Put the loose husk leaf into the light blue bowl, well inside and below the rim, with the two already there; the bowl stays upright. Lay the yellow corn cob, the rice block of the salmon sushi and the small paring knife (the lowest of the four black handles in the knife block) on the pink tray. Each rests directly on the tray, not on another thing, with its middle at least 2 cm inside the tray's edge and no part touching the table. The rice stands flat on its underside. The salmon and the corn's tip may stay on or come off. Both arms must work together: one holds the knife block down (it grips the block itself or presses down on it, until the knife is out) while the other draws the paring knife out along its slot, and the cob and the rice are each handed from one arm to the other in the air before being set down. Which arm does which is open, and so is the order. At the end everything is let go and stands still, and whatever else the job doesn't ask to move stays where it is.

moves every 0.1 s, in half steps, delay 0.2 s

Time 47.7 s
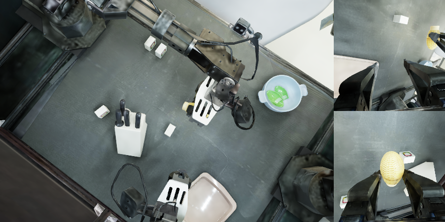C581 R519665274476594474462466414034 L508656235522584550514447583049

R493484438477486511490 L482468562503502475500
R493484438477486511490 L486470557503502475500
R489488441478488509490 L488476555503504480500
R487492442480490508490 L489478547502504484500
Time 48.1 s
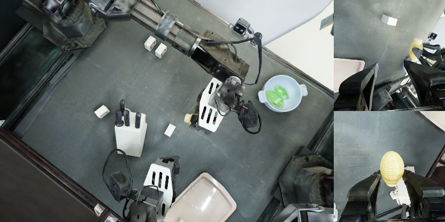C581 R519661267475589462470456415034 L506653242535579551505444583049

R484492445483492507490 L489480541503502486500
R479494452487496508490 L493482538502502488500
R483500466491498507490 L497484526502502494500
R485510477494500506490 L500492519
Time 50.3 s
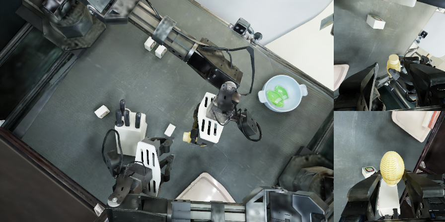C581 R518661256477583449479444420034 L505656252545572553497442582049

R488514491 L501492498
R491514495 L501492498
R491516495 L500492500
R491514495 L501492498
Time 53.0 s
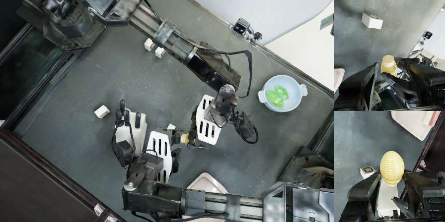C581 R517663255475582448479443420034 L511660257542576550501444583049

L507512509
L506510506
L505506504
hold
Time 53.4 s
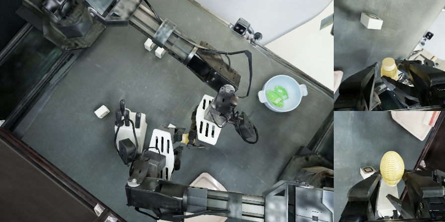C581 R517663255475582448479443420034 L512662258542576550501444583049

hold
hold
hold
hold
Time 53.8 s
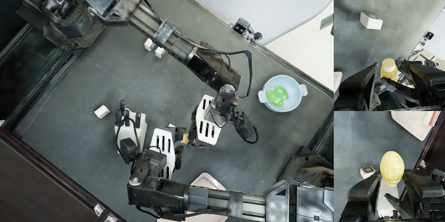C581 R517663255475582448479443420034 L512662259542576550502444583049

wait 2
L500510500
L503518499
L501514498
L501508498
L501504498500500500462
L500504500500500500462
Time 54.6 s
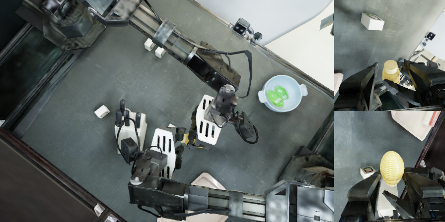C581 R517663255475582448479443420034 L512663259542576550502444583049

L500504500500500500475
L498502499500500500489
L499502497501500498489
L500502500501500498489
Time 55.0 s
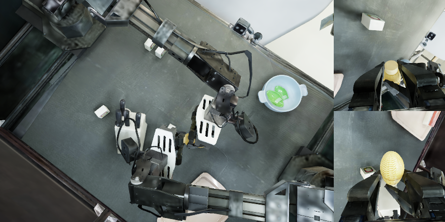C581 R517663255475582448479443420034 L512664259542576550502444583023

R500500500500500500525
R500500500502500501525
R502498501500500500517
hold
hold
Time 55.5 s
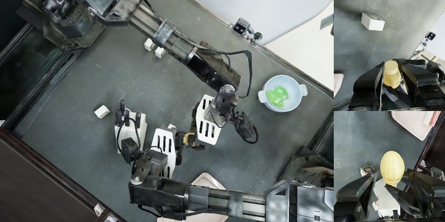C581 R517663255475582449479444420056 L512664259542576550502444583023

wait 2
R507470509499500497500 L498504499
R511442517498500495500 L498504499
R519420524496500492500 L498504499
R518428519495498490500
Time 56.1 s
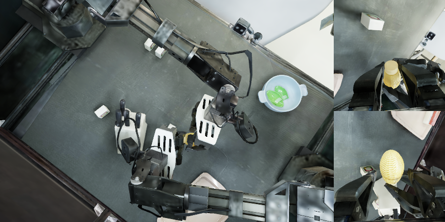C581 R516661256473582449479444420056 L512663259542576550502444583023

R516422531494502487500
R509418539495506485500 L499504497
R506404547495508483500
R509426535497504486500
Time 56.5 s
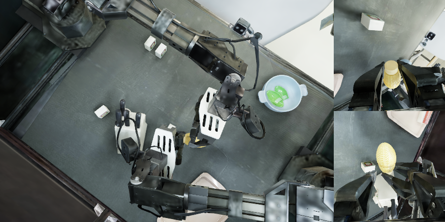C581 R517651260475582448475443422056 L512664259542576550502444583023

R493450542498514482500 L501504479494506504490
R477468551498526476500 L502508460489514507490
R464476564501534475493 L505514440481522510490
R463484567503534475493 L504516423477526511490
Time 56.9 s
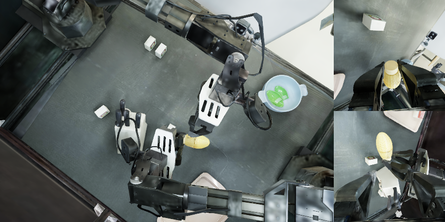C581 R516643266478583450461445426056 L512665256543578546507446584023

R462488565502534477493 L504514412476528515490
R462488563502532477500 L504514408476530515490
R458490557502532477494 L505512408474530514490
R456490552502534477495 L507510409473530516490
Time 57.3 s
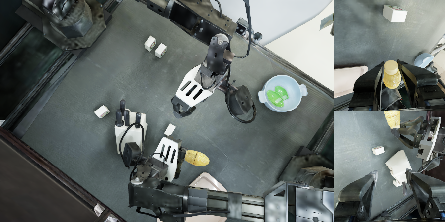C581 R509642276478587455438452438048 L513670243544585528527458587023

R453488542502534477494 L507508409473530516490
R448490537502534477500 L508508407473528516490
R444490526502534477495 L509508405473528516490
R439492516502538477500 L509510405473530516490
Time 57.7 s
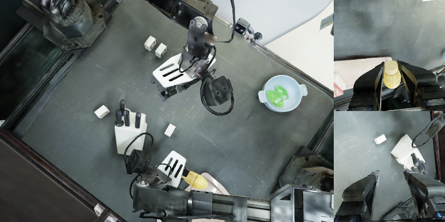C581 R500640285482590460418464455041 L514674227539592504549475584023

R433490508502538477494 L506508407473530516490
R433492503500536477495 L507510409473530516490
R429490496500538477494 L507518422478524513490
R431492492501538479500 L506526436481518510490
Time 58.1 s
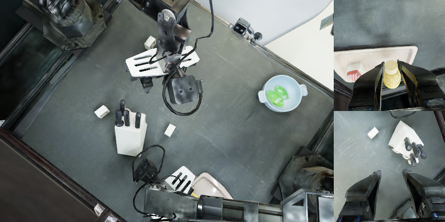C581 R489637286486592464406477476035 L515678213530594485566491575023

R429494491503538480495 L506530460489510507490
R433494491501534479500 L504528478494504506490
R453498494501524485500 L505518487
R463506495502520488500 L505516491
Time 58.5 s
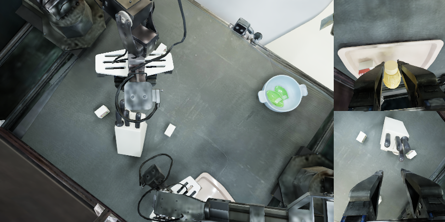C581 R478635284490594467401488496030 L515683207525594478571497571023

R467512497503518491500 L507516492
R466512494503518491500 L510518491
R478510496502512494500 L510516491
R488518498501506496500 L510512491
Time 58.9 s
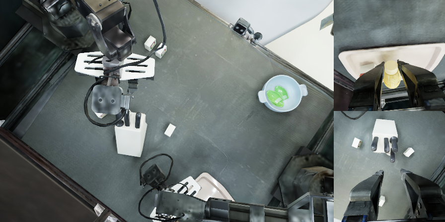C581 R472635283493594468400495508030 L514685207523595478571499570023

R496522501 L510508491
R498526499 L510506491
R496526499 L505504493
R496526499 L506504494
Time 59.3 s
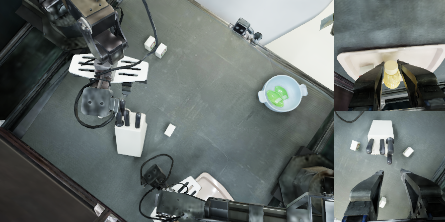C581 R471637282494594468401497510030 L515686207524595478571499570023

R496526499 L506504494
R496522499 L506504494
R498518499 L506504494
R498514499 L505504493
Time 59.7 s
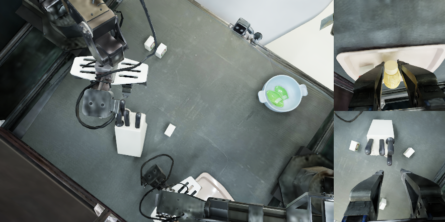C581 R470639282494594467401497510030 L515686207524595478571499570023

R497514501 L505504493
R497514501 L505504493
R497512501 L505502493
R497512501 L505502493
R497512501 L506502496
R498512499 L506502496
R498512499 L506502496
R498510499 L504502495
R498512499 L504502495
R497512501
R498510499
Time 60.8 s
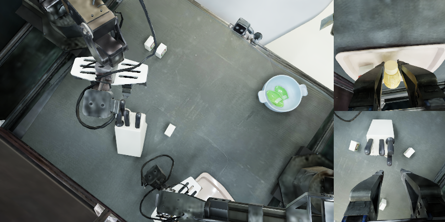C581 R470640282494594468401497510029 L515686206524594477571499571023

R498512499
R498512499
R498512499
R498512499
R498512499
R497510501
R500508500
R500504500
R500504500
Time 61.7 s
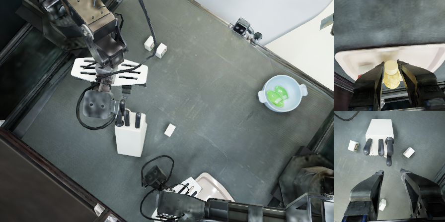C581 R470641282494595468401497511029 L515686206524594477571499571023

R500504500
hold
R500504500
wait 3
L503508499
L507518498
L505516498500500500515
L503508497500500500515
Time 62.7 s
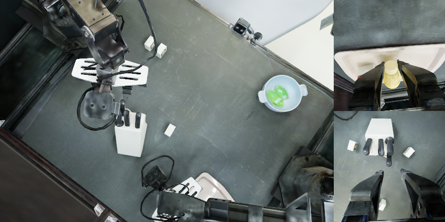C581 R470641282493595468401497511029 L516688206525594477571499571025

L501502498500500500511
hold
hold
hold
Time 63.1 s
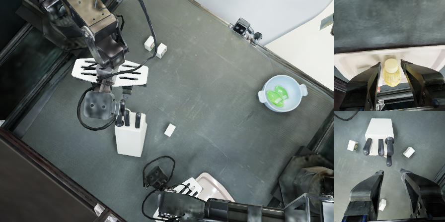C581 R470641282493595469401497511029 L516688206525594477571499571037

hold
L496466505
L493430508
L483404528497506503500
L475392546493514508500
L479414571486526510495
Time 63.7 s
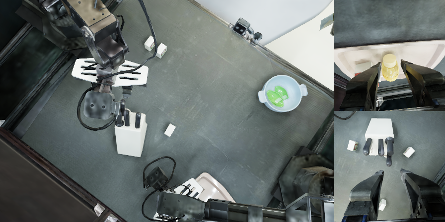C581 R470641282493595469401497511029 L517682206528593476569497572037

L483438588481534510495
L489456572486528510500
L493462572486528510500
L499464572482530508500
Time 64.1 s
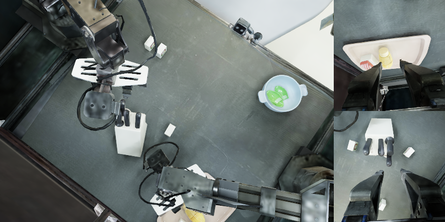C581 R470641282493595469401497511029 L515672219520591463581506558033

L499470557485526507500
L501470568485528507492
L499468572482530508492
L499470555485524507500
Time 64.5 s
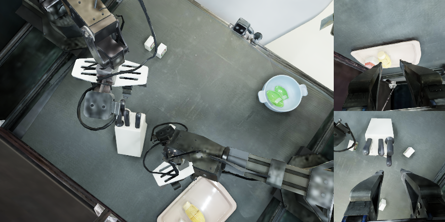C581 R470641282493595469401497511029 L515670227512587453588512545030

L495470566485530507500
L491468571480532508500
L490474556485524507500
L485474565485528507493
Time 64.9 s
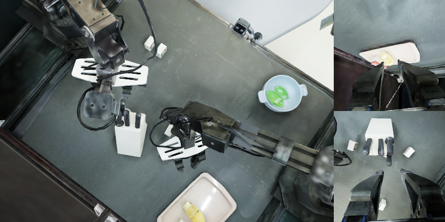C581 R470641282493595469401497511029 L515667237502582442594518528025

L475472570482532508493
L479474552485524505500
L478474562485528505500
L468470569481532506500
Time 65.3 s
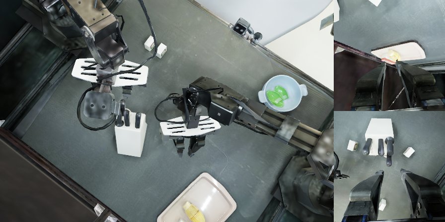C581 R470641282493595469401497511029 L512664247490576436597522511019

L474474554485524505500
L469472561485526507493
L460468564483532507492
L466472552485526505495
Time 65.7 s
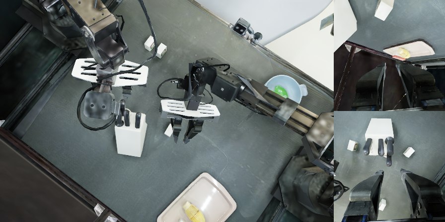C581 R470641282493595469401497511029 L507660256477568430597524491014

L464472557485526507500
L454468562482530508500
L462472552487526508500
L461470556485528507500
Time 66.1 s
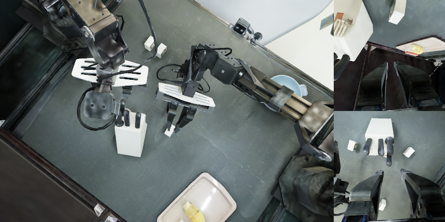C581 R470641282493595469401497511029 L501658263466561428594524475011

L450464563483532507500
L459466553487526508500
L458466557486526510494
L455466558485528507494
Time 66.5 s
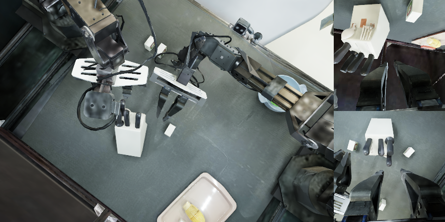C581 R470641282493595469401497511029 L494655271454553429588521458011

L461466554487526508500
L461476537491522507496
L462486522494518506500
L464490512494514506500
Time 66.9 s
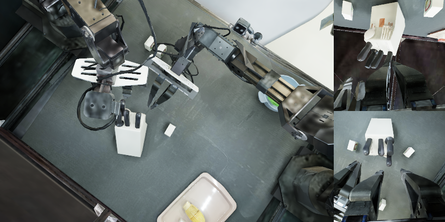C581 R470641282493595469401497511029 L487653277443547432581519445000

L471492502498508506500
L479492493501504504500
L483492489
L487494489
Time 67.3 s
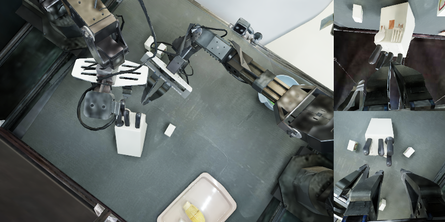C581 R470641282493595469401497511029 L482654279439545435577518439000

L489494490
L491496490
L490496492
L494492494
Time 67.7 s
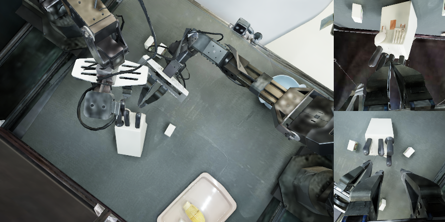C581 R470641282493595469401497511029 L480656277438545435577518439000

L496490499
L498488499
L497488501
L497488501
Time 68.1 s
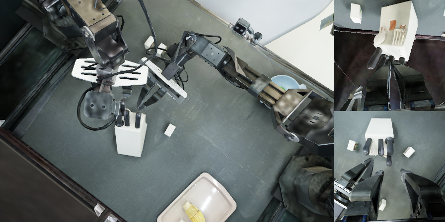C581 R470641282493595469401497511029 L480656276438544435577518439000

L497488501
L497488501
L497488501
L497488501
L499490502
L499492502
L499492502
L499492502
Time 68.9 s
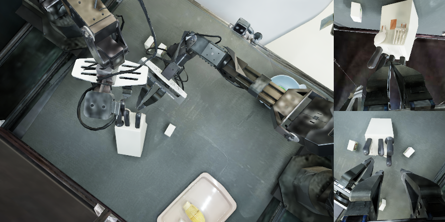C581 R470642282493595469401497511029 L479655276438544435577519439000

L499492502
L499492502
L499492502
L499492502
L499492502
L499492502
L499492502
L499494502
L502494501
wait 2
L499494502
R501526496503500499500 L497504490499498504500
R502550494504500499500 L494512481
R502542494 L495514479
R503536492503500499500 L496520477497498501500
R503538492 L495518479
R501538492 L497516480497500501500
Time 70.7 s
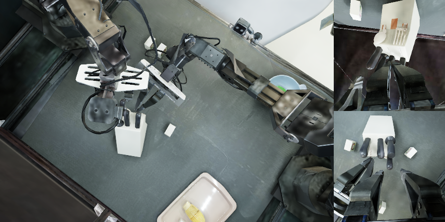C581 R470648281494595470401496510029 L478657274437542435577521439000

R501532492 L500518483
R501524492 L500518489
R500520494 L501514492
R499512496 L501518492
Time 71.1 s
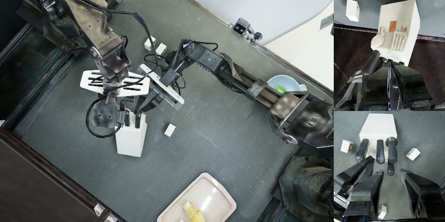C581 R470654280494596471401497511029 L478659272436541435576522439000

R499506497 L501524492
L501522492
L502524490
L502532490
